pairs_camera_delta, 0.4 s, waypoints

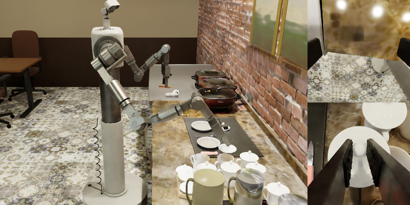R 400 219 1629, 57 77 30, 3 34 -94, 16. L 97 -155 2569, -3 94 34, 16 34 -93, 94. Base. Head -25 49. Camera 922, 0 -94 -34

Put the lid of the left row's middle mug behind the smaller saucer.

R: position x=+44 y=-10 z=+127 grip=-16 | L: position x=+0 y=+0 z=+0 rotation rx=+0.0 ry=+0.0 rz=+0.0 | head pan=+0.2 tilt=+0.0
